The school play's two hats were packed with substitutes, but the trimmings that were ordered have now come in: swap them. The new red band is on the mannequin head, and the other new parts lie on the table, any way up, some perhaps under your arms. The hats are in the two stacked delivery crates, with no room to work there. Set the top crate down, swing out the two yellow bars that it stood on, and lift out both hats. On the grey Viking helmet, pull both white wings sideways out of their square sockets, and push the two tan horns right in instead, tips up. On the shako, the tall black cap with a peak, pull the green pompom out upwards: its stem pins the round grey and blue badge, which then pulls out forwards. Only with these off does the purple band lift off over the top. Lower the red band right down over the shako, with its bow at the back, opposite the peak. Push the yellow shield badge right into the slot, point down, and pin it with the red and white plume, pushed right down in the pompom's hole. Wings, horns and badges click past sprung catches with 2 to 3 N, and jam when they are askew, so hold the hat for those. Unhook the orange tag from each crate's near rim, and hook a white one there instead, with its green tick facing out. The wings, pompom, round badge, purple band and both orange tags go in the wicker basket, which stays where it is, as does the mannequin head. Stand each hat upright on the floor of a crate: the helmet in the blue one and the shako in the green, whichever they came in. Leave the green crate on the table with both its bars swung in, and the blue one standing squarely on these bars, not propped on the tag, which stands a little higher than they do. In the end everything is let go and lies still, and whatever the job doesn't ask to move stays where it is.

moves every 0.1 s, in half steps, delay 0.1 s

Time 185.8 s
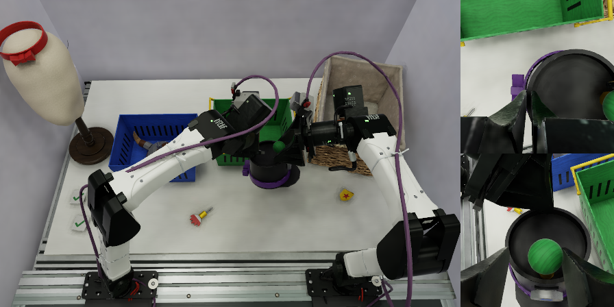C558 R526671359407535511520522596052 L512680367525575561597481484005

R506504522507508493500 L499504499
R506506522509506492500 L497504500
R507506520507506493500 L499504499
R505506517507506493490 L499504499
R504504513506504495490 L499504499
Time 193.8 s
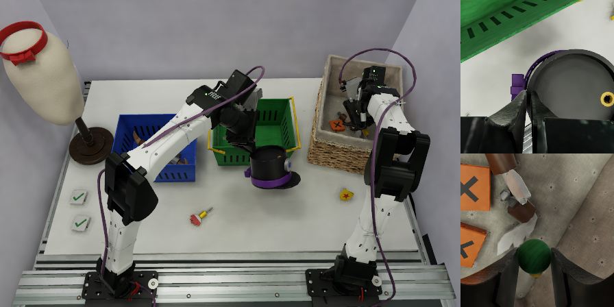C558 R610716413521587545591466524031 L515689372549584525585460466005

R522528510503506495490
R521528508502506493490
R521526505502506493490
R521522505502506493490
R520516504503506495490
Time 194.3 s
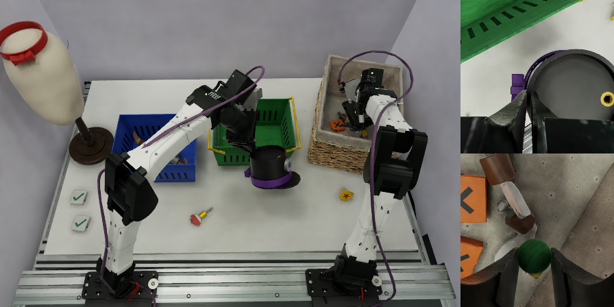C558 R610720415522587545591465524031 L515689373549584525585461466005

R518512502503506495490
R518510500503506495490
R517510498503504495490
R517510498502504496524
R516510497502504496524
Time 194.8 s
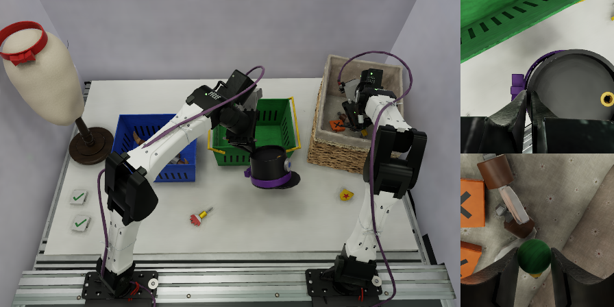C558 R611721416522586545590464524031 L515689373548584525585461466005

R516506497502504496523
R514504498
R509502498
R503498500
hold
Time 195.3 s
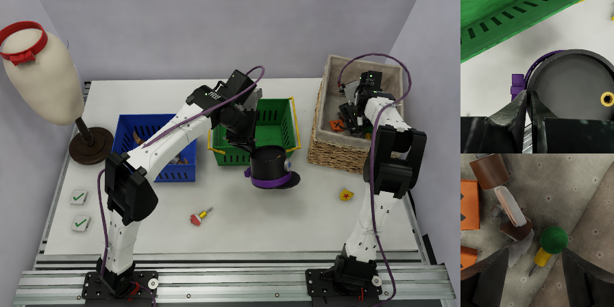C558 R612722416524586546590463522054 L515689373548584525585461466005

hold
hold
hold
hold
R496476490
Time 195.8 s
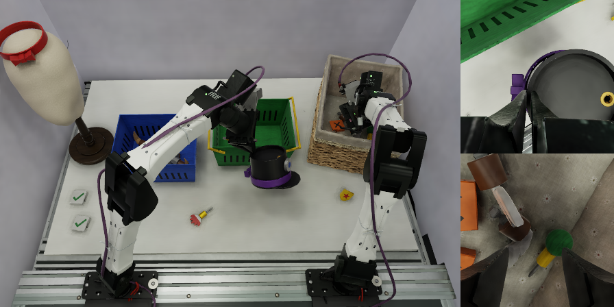C558 R612722416525585546590462522054 L515689373548584525585461466005

R494454481
R492424470500500503500
R491392460
R494370460
R493362466507500499500
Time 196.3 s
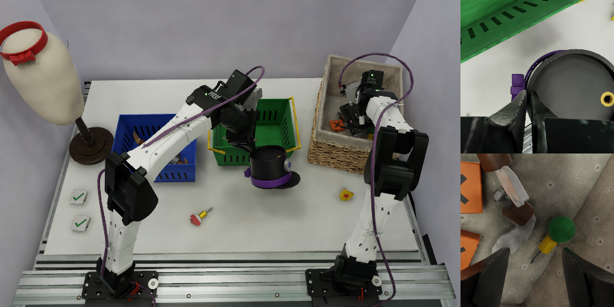C558 R611718412524587543590464523054 L515689373548584525585461466005

R491368475506498500500
R486382478501496504500
R466382471499492517500
R447378459500486530500
R427382445502480541500
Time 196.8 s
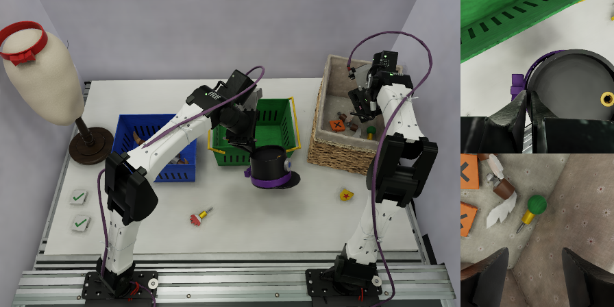C558 R611698410523586546590464522054 L515689373548584525585461466005

R410386433504476550500
R404390422507472553500
R398394422511470554500
R397404424513470553500
R398416425514470552500
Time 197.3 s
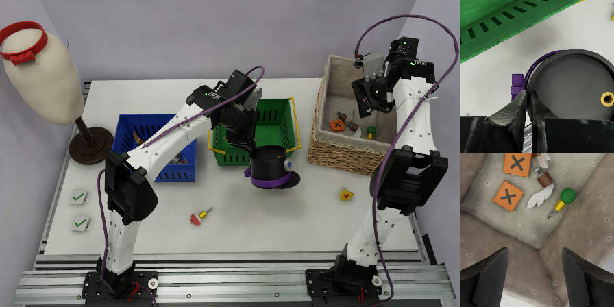C558 R599682401497587550594485532054 L515689373548584525585461466005

R411436437512474543500
R413452433509472543500
R410456433509470543500
R420462438508472539500
R416458430512470537500
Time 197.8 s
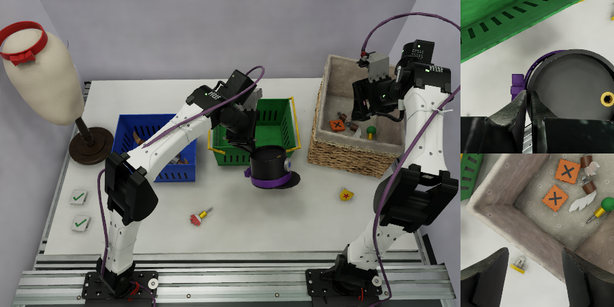C558 R588673391473580553591504541054 L515689373548584525585461466005

R412456426515470538500
R416462430514470536500
R416460430518470535500
R415466432519468536500
R416474430518468535500
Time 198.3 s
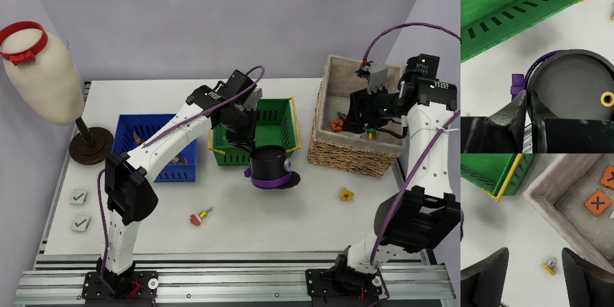C558 R576670379454572552584518550054 L515689373548584525585461466005

R416476433521468535500
R414478434524468535500
R414484434524468535500
R413488436524468535500
R414492440525470534500
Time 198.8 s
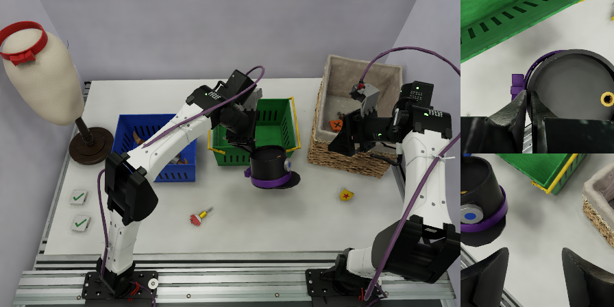C558 R565673366437560549574529561054 L515689373548584525585461466005

R413496441525470534500
R413502451522472531500
R420500464520474528500
R429498478516478526500
R440496484511482525500
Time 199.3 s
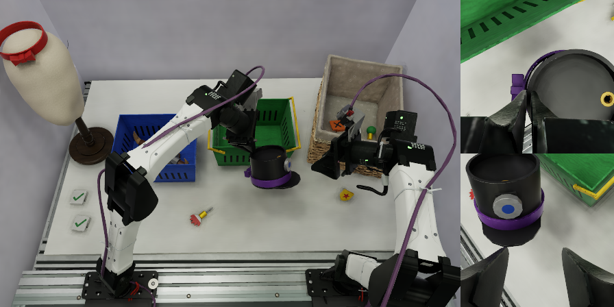C558 R553678356425548545563532571054 L515689373548584525585461466005

R451490487510486523500
R458488492509488519500
R461486495508488517500
R462486497505488514500
R463488495505488514500
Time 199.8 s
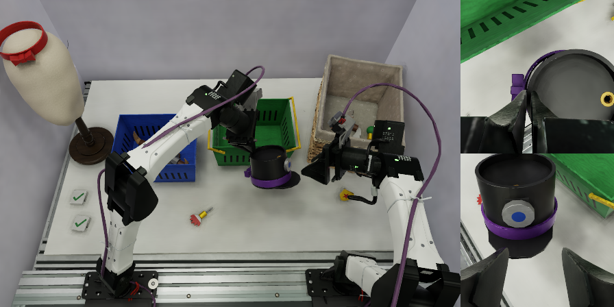C558 R547682355421543544559533573054 L515689373548584525585461466005

R466490495504488513500
R468492494504490513500
R472490493502490511500
R476486492502490511500
R481482490502490509500
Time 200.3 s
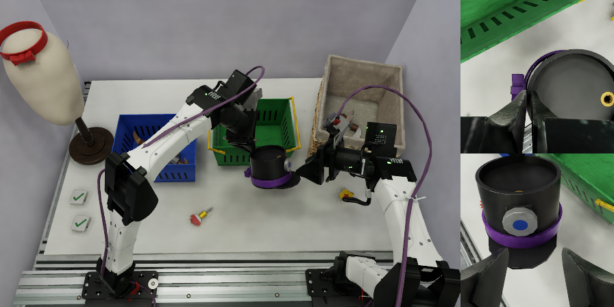C558 R544684356420540543557535574054 L515689373548584525585461466005

R482484489502490509500
R482484489502490509500
R482484489502490509500
R484486488502492509500
R488488489503494506500
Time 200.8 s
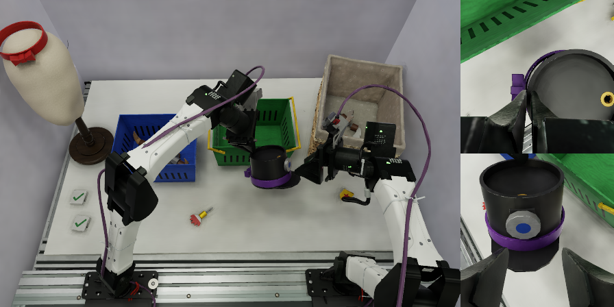C558 R543683356418539542556536575054 L515689373548584525585461466005

R493492493
R496496496
hold
hold
R501504501
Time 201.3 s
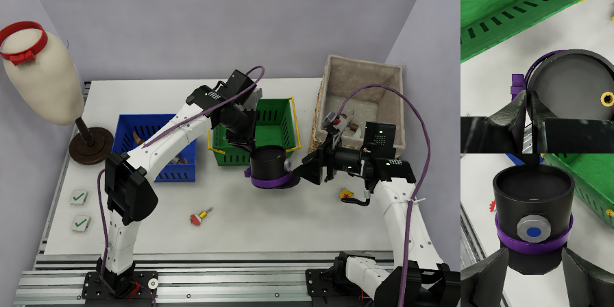C558 R542681355416536541553536577054 L515689373548584525585461466005

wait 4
R490506504496500498500
R480508507495500497500
R481508509495502497500
R486514515495504494500
R493516519495508494500
R495518521495508494500
